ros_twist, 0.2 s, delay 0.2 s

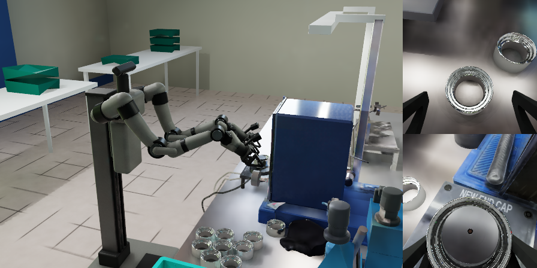R 726 -17 115, 77 27 -58, 33 -94 -1, 67. L 679 228 80, 82 6 -57, 8 -100 2, 88. Base. Camera 962 -1671 855, -28 90 -34, 95 30 0

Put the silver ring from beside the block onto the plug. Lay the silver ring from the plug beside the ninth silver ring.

right_twist: {linear: {x: 0.000, y: 0.000, z: -0.009}, angular: {x: 0.00, y: 0.00, z: 0.00}}
right_gripper: {position: 0.054}
left_twist: {linear: {x: -0.026, y: 0.002, z: 0.019}, angular: {x: 0.00, y: 0.02, z: 0.00}}
left_gripper: {position: 0.090}
cmd_vel: {linear: {x: 0.000, y: 0.000}, angular: {z: 0.00}}
